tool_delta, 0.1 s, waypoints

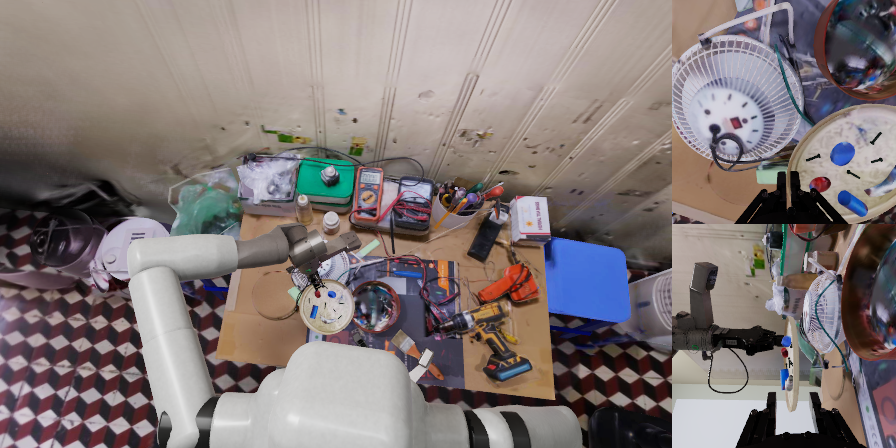R 53 1170 145, -58 3 82, 5 100 0, 33. L -65 1166 302, 5 100 -7, 50 -9 -86, 4. Camera 1308, 0 92 38, 100 0 0

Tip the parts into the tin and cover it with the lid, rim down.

R497498505503504504499 L512505498500499500496
